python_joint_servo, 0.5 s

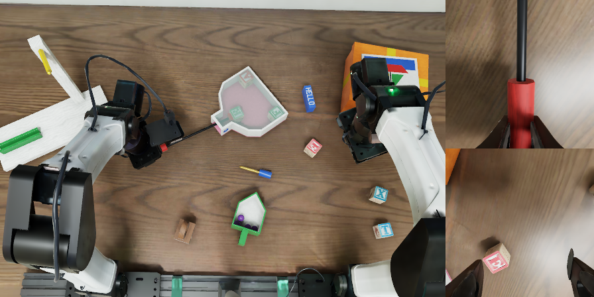R joints 2 92 72 -63 11 73, 307 -274 137, 10 -20 -98, -94 -33 -3, 60. L joints -6 100 57 -39 10 56, 313 187 36, 10 -18 -98, -89 -46 -1, 16. Camera 27 30 892, 33 -1 -95, 1 -100 2
right.servo_j([0.032, 1.609, 1.248, -1.107, 0.192, 1.267])
right.gripper.move(0.060)
left.servo_j([-0.105, 1.753, 0.991, -0.684, 0.183, 0.978])
left.gripper.move(0.016)

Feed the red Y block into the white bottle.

right.servo_j([-0.510, 1.746, 1.301, -1.009, 0.105, 0.818])
right.gripper.move(0.059)
left.servo_j([-0.249, 1.854, 1.108, -0.680, 0.172, 0.809])
left.gripper.move(0.000)
